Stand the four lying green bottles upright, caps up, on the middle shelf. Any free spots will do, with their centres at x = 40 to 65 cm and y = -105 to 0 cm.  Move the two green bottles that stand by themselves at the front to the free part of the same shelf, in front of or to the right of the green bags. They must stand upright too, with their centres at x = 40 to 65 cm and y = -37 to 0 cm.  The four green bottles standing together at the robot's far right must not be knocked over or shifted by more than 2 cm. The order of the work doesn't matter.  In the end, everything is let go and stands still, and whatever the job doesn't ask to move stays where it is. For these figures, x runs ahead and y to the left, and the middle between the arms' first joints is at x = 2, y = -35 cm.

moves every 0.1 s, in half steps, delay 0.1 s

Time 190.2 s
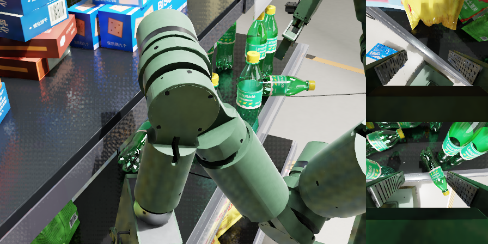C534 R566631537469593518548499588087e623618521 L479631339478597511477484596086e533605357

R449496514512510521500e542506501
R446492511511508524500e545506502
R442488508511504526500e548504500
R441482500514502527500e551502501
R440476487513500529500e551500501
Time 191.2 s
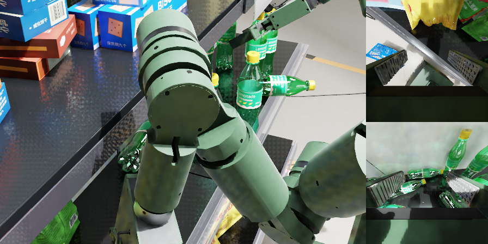C534 R532618529424558531544510589087e649619521 L479631339478597511477484596086e533605357

R470466402501478526500e550490500
R479468393499474522500e548488499
R491470390498474521500e546486499
R500472393496476519500e544486500
R507476398494476516500e538486501
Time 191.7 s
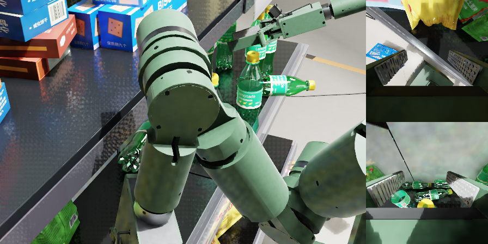C534 R525608500408536511519518596087e662616521 L479631339478597511477484596086e533605357

R510480410494478511500e529488500
R512484429495484509500e522492499
R511488447496488506500e517494499
R507494471497492503500e511496500
R502498490e505498502
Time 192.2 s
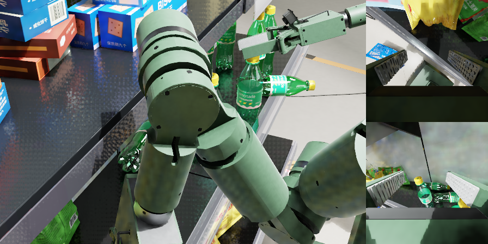C534 R528603480404527494500524597087e669614521 L479631339478597511477484596086e533605357

hold
hold
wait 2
R493506494504498500495
R486512489507494501495
R483512486508494503495
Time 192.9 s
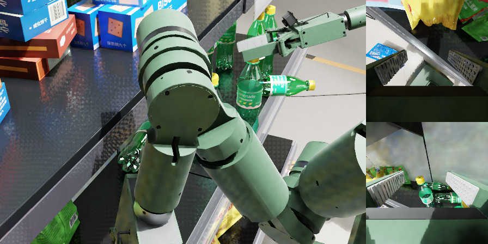C534 R527604478404527492498522597085e668613521 L479631339478597511477484596086e533605357

R482514488510494502489
R483514486509492500489
R484514488510492502489
R482512488510494502493
R482514488509494500495
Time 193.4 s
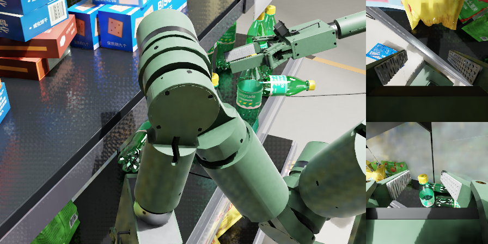C534 R522608474404526488491514599067e664614524 L479631339478597511477484596086e533605357

R481512487508492503500
R482514488508492503500
R483516490509494500495
R481514491509494500495
R489506494504496500489
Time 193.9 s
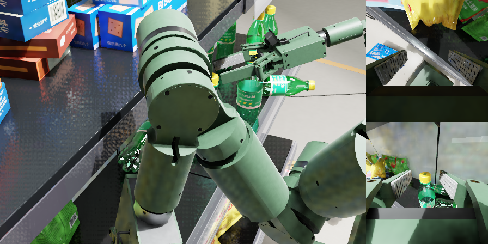C534 R517612471405526484484506599060e658614527 L479631339478597511477484596086e533605357

R492506497503498501489
R486510493505496502491
R487510495504496500500
R489506496503496501500
R489508496504498500500
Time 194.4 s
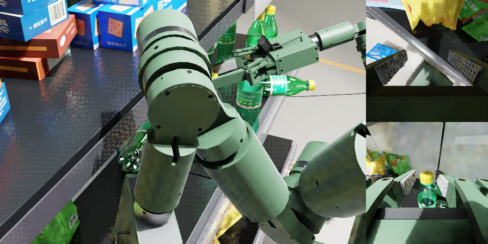C534 R514614470405526481481502598046e655614529 L479631339478597511477484596086e533605357

R493506499
R495502498501498502495
R495504498501498502495
R496504502500500500489
R498500501500500500489
